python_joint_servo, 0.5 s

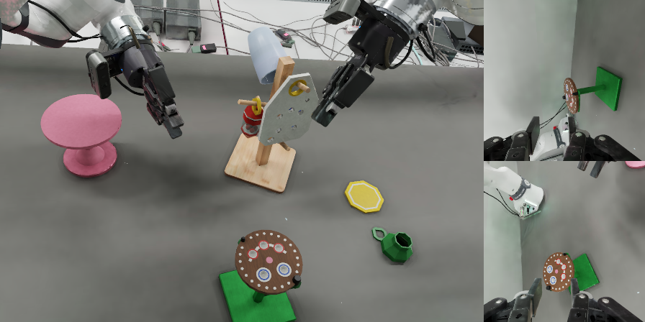R joints 27 1 11 -114 45 108 -48, 333 -58 361, -41 53 -75, 81 -18 -57, 34. L joints -14 37 -3 -88 -45 68 -125, 400 178 267, -85 -44 -30, 30 7 -95, 34. Camera -116 197 787, 63 -19 -75, -13 -98 14
right.servo_j([0.469, 0.022, 0.184, -1.988, 0.777, 1.883, -0.832])
right.gripper.move(0.034)
left.servo_j([-0.241, 0.644, -0.059, -1.529, -0.793, 1.185, -2.176])
left.gripper.move(0.034)

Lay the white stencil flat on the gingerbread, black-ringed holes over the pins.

right.servo_j([0.592, 0.398, 0.213, -1.291, 0.180, 1.552, -0.791])
left.servo_j([-0.241, 0.644, -0.059, -1.529, -0.793, 1.183, -2.176])
